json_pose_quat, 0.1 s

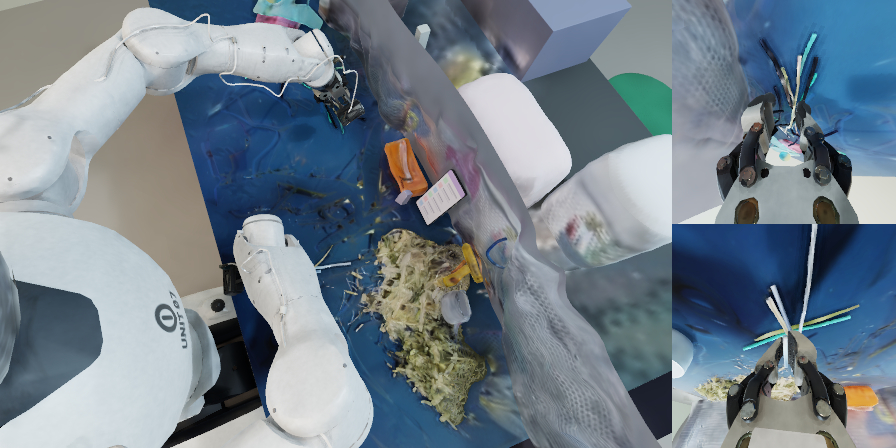R 250 118 64, 0 0 -100, 21 98 0, 6. L 551 539 99, 35 17 -92, -93 -9 -37, 26. Camera 298 -113 943, 13 33 -94, 93 -36 0
{"right": {"position": [0.250, 0.118, 0.064], "rotation": [0.001, -0.105, -0.994, 0.001], "gripper": 0.006}, "left": {"position": [0.551, 0.539, 0.099], "rotation": [0.184, -0.733, 0.651, -0.077], "gripper": 0.026}}

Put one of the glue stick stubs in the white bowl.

{"right": {"position": [0.250, 0.119, 0.078], "rotation": [-0.001, -0.103, -0.995, 0.001], "gripper": 0.000}}
